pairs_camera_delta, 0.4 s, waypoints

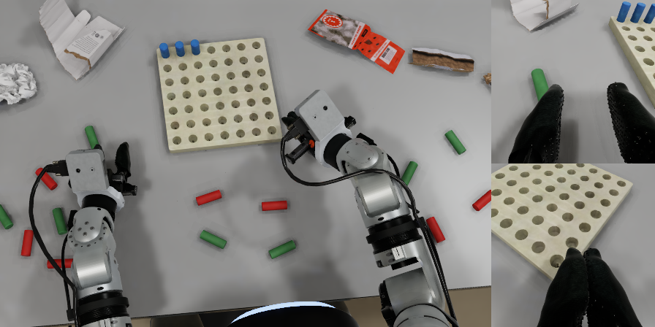R 70 -68 991, -59 -45 67, 73 -65 21, 0. L -207 -22 983, 2 -77 63, 99 -6 -10, 31. Camera 963, 0 -34 -94

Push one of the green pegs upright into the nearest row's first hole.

R: position x=-7 y=+0 z=-1 rotation rx=-2.5 ry=-2.0 rz=-8.5 | L: position x=-17 y=-6 z=-2 rotation rx=-10.9 ry=-4.4 rz=-9.8 grip=-1
